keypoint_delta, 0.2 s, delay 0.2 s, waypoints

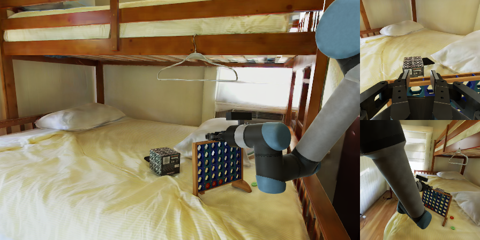R 136 216 802, -47 25 85, 88 7 46, 35. Camera 484, 1 19 98, 100 -3 0

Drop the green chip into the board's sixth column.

R576502495560542524566572475
